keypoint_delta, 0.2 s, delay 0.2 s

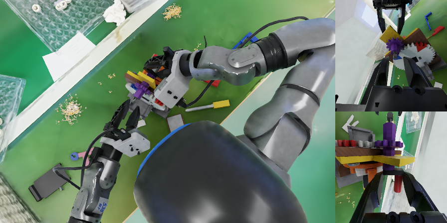R -34 575 210, -71 68 16, -61 -72 34, 34. L -82 585 123, 35 19 92, 58 73 -37, 26. Camera 765, 0 98 19, 100 0 0

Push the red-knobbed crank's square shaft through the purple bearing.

R499499499480477506521526484 L466498485509532477518545487
